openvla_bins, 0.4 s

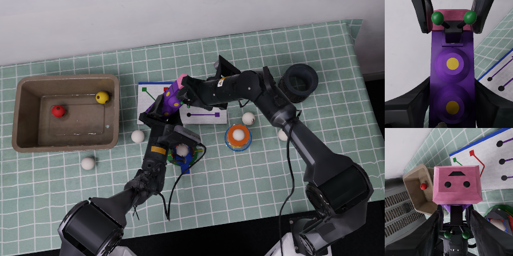R -13 -79 841, -66 7 75, 71 38 59, 37. L -66 -68 898, 18 -91 38, 70 39 60, 49. Camera 1002, 0 -23 -97

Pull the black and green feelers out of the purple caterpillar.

128 129 129 128 129 127 20 128 128 128 128 128 128 97
